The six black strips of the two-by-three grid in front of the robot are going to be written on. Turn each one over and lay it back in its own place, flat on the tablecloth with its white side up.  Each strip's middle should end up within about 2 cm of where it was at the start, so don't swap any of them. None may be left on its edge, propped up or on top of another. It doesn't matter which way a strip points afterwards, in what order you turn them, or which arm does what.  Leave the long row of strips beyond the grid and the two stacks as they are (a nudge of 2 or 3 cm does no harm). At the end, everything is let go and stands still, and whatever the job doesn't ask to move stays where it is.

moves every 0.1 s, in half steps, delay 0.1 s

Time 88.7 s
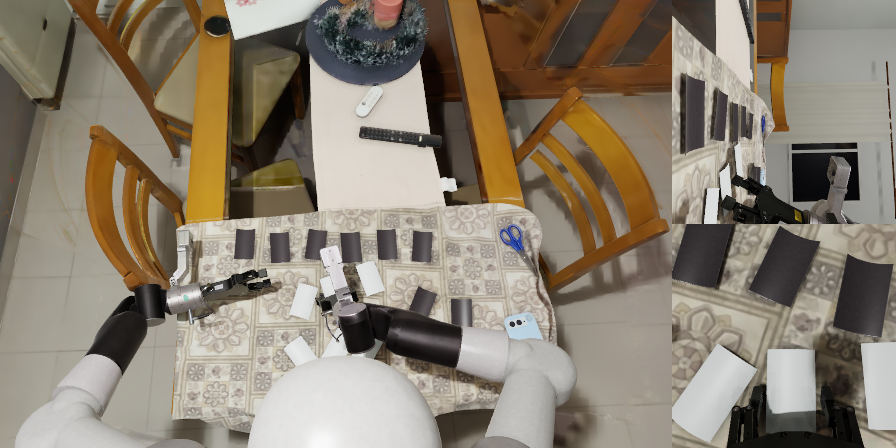C567 R498808332484585550595500530056e586743281 L461783334597500525500400501069e387736256

hold
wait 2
R504482500
R506464500
R518450505
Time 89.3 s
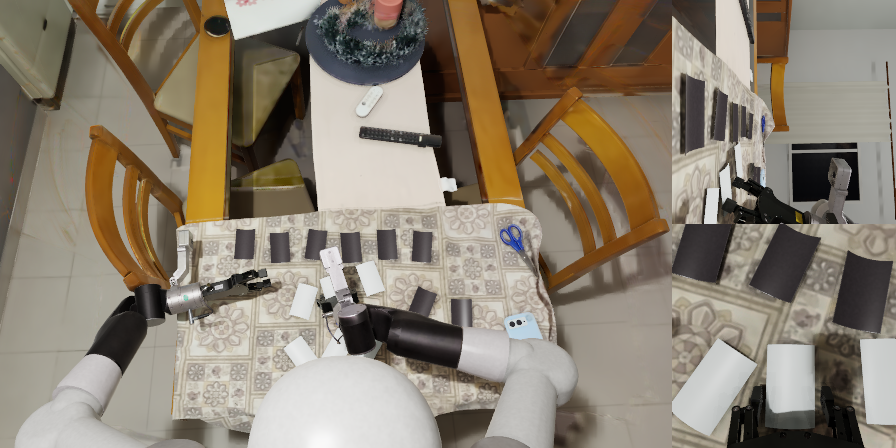C567 R499805332484585550595500531056e588742281 L461783334597500525500400501069e387736256

R530446504
R542452506
R548458505
R556466505e552454493
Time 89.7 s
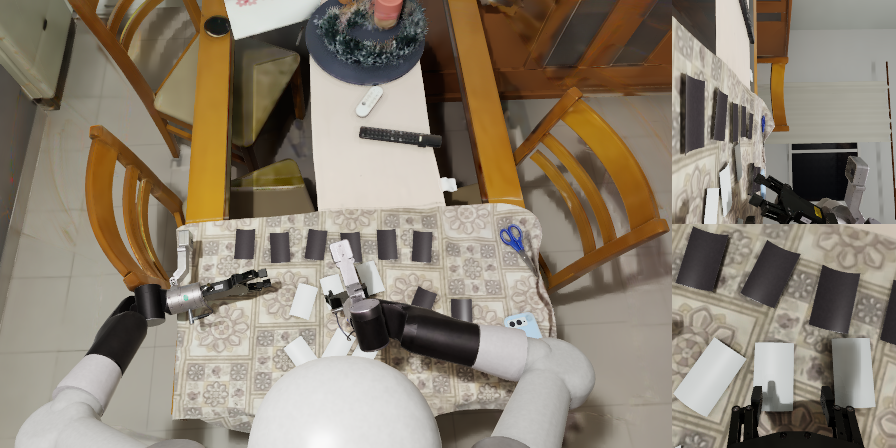C567 R506795332484585550595500531056e594737280 L461783334597500525500400501069e387736256

R552470505e550452493
R537480508
R530486504
R530490500
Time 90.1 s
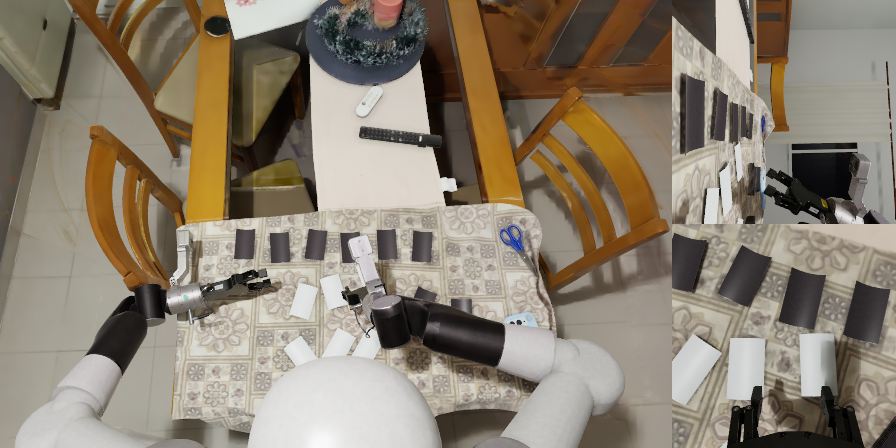C567 R514791332484585550595500531056e602731278 L461783334597500525500400501069e387736256

R530488502
R524490501
R516492501e516476499
R514494503e512474501
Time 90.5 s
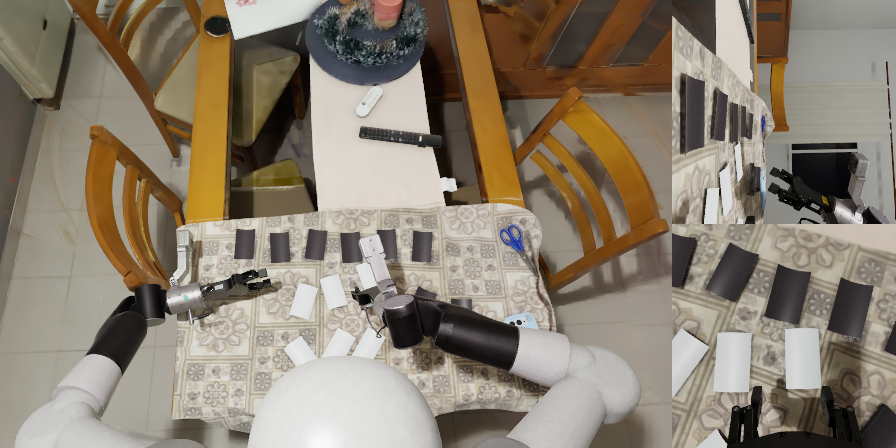C567 R519790332484585550595500531056e606728276 L461783334597500525500400501069e387736256

R514494503
R516496501
R514496501
R512496501
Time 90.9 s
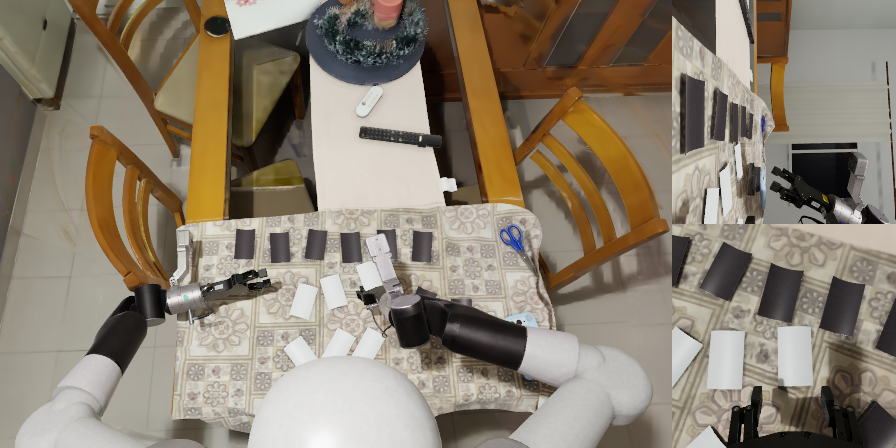C567 R522789332484585550595500531056e608725275 L461783334597500525500400501069e387736256

R506496502
hold
hold
hold
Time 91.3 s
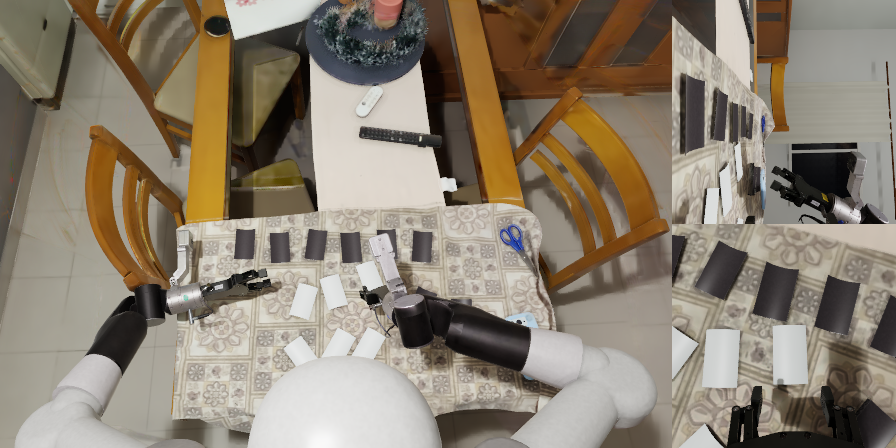C567 R523789332484585550595500531056e609725274 L461783334597500525500400501069e387736256

hold
hold
hold
hold
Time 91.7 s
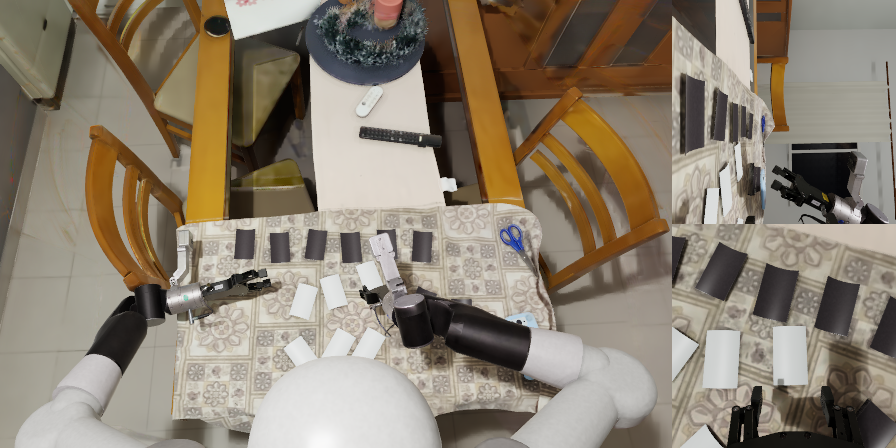C567 R523789332484585550595500531056e609725274 L461783334597500525500400501069e387736256

hold
hold
hold
hold
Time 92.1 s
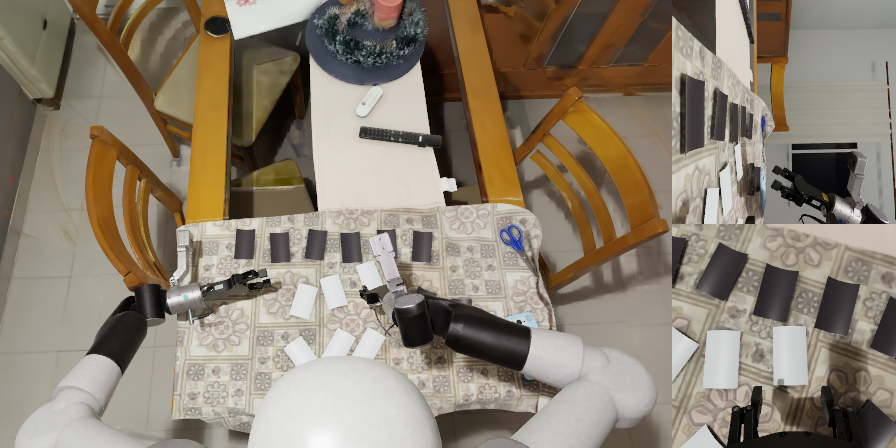C567 R523789332484585550595500531056e609725274 L461783334597500525500400501069e387736256

hold
hold
hold
hold
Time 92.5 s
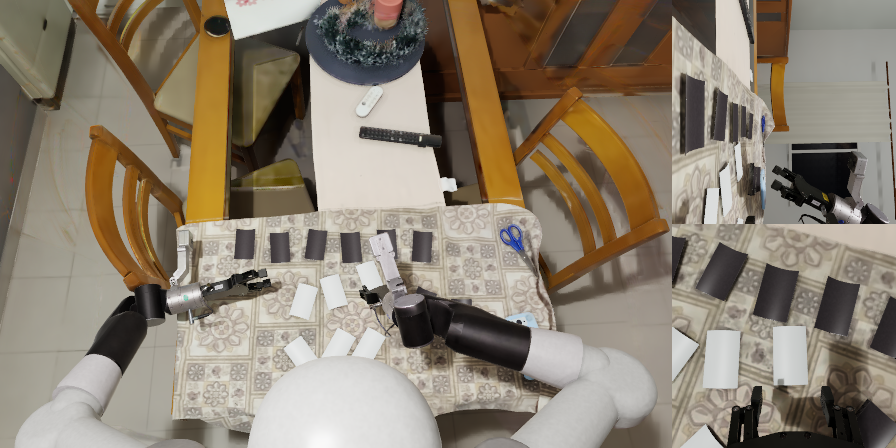C567 R523789332484585550595500531056e609725274 L461783334597500525500400501069e387736256

done
